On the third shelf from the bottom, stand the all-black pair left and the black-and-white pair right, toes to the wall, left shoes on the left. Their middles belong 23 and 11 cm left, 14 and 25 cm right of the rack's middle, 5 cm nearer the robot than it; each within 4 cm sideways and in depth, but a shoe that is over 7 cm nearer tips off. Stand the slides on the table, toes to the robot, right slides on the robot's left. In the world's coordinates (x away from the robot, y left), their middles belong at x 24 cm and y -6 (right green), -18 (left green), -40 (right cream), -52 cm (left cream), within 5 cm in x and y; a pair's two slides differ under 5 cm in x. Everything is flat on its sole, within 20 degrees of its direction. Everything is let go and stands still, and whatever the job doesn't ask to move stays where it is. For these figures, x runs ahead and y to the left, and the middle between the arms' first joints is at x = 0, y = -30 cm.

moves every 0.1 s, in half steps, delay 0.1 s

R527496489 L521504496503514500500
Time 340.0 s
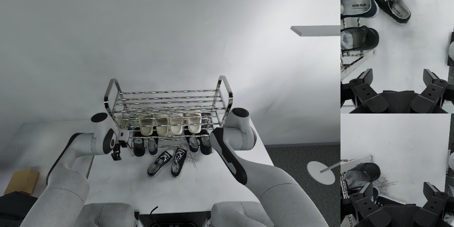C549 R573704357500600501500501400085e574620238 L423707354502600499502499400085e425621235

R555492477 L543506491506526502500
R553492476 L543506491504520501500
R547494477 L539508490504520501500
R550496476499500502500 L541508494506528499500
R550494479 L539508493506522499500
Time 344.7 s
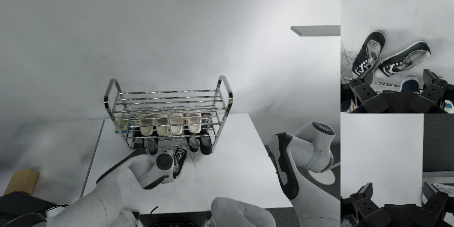C549 R634696330497600500499500400085e572625229 L488728340493595531402499481085e418618243

L529528508501518511500
L528534510501516506500
L531542515502522504500
L537556515499522504500
L532554518498520499500
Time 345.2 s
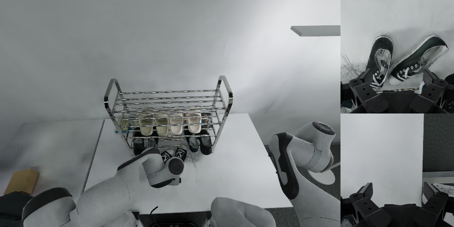C549 R634696330497600500499500400085e572625229 L498739342492594533400491501085e430614257

L522542518499518494500
L516542513499514494500
L512536510498512496500
L512518510501508498500
L508516506501506496500
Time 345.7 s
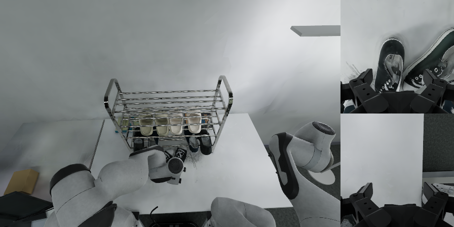C549 R634696330497600500499500400085e572625229 L503749345499595531401494515085e437614273

L505516504501506496500
L505520504499506494500
L502516504498506496500
L505512504500506497500
L505512504500506497500
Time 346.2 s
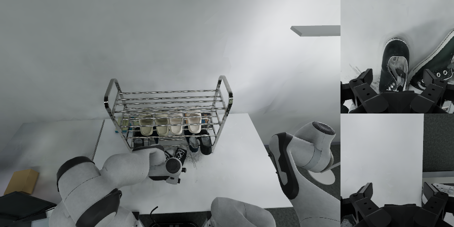C549 R634696330497600500499500400085e572625229 L504754346505595531402498520085e439614280

L503514505500506497500
L503510503
hold
hold
hold
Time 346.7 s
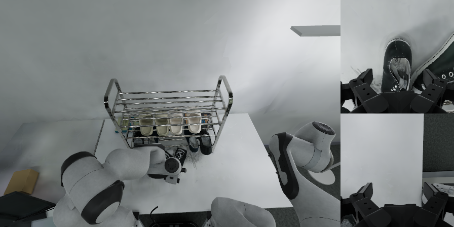C549 R634696330497600500499500400085e572625229 L505756347507595530403500523085e439615285

hold
hold
L499518507
L501536514
L507558523
L507562529
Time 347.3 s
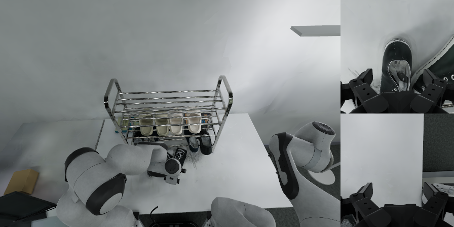C549 R634696330497600500499500400085e572625229 L505760348507595530403500523085e440617291

L508554525
L509546518
L506536515
L504534514
L502520510
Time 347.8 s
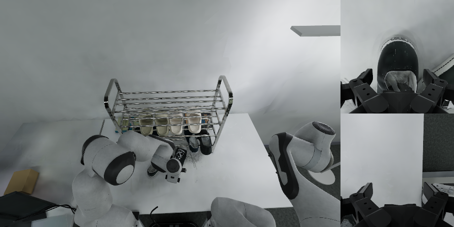C549 R634696330497600500499500400085e572625229 L506773353507595530403500523085e442624309

L502508504
L502500501500500500460
L500500500500500500460
L500500500500500500460
L497500500500498500460
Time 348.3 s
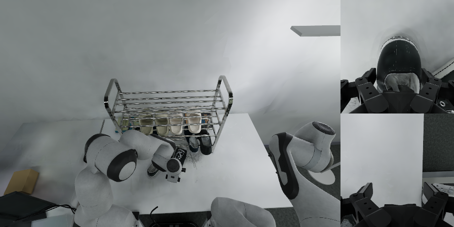C549 R634696330497600500499500400085e572625229 L507774354508595530403500523070e443625311

L493502502499498502460
L494504501499500502460
L494504501499500502460
L494504501
L496504502
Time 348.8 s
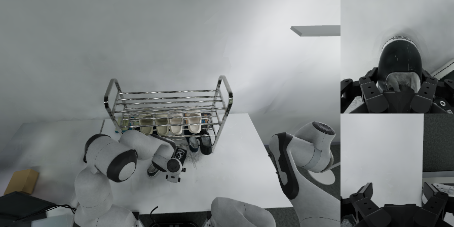C549 R634696330497600500499500400085e572625229 L507774353507595530403500523065e443625311

L496504502
L496504502
L502502491
L508502484
L512502479
L512502479
L516502474
L518502471
L521500468
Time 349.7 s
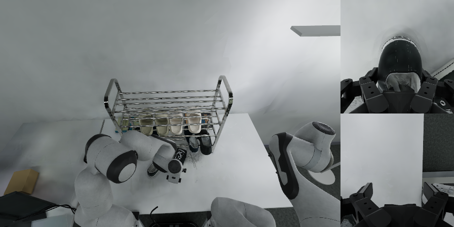C549 R634696330497600500499500400085e572625229 L508774353506595531403499522065e444625310

L521500468
L520500470
L515500479
L513500484
L510500488
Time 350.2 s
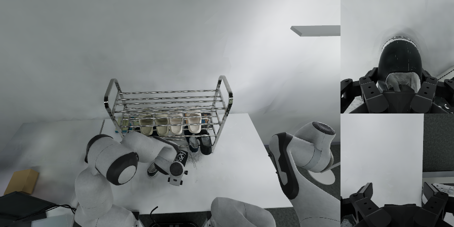C549 R634696330497600500499500400085e572625229 L510774349506595531403499522065e445625309

L510500488
L510500488
L510500488
L509500489
L508500491
L508500491
L505500494
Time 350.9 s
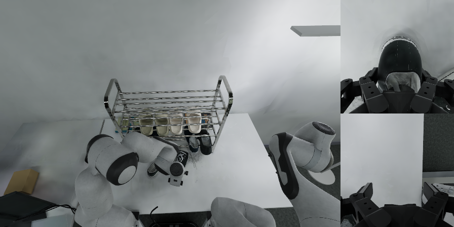C549 R634696330497600500499500400085e572625229 L510774348506595530403499523065e445625309

L504500495
L504500495
hold
hold
hold
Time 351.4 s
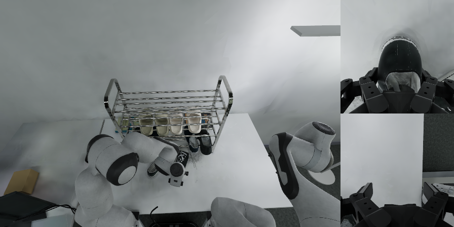C549 R634696330497600500499500400085e572625229 L511774348507595530403500523065e445625308

L510492475506492512490
L520484450511486524490
L520482447511488524490
L514452455512486517490
L500424482515478517490
L504390485517480514490
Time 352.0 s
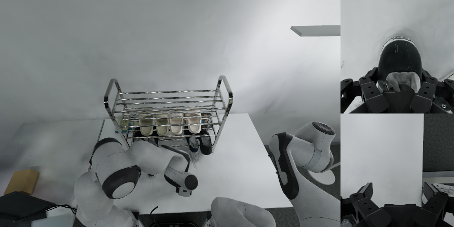C549 R634696330497600500499500400085e572625229 L515768336489593536402484511065e449622299

L518378481515486507490
L515378507511490499490
L513384516508492496490
L526386506506496492490
L529384503504498493490
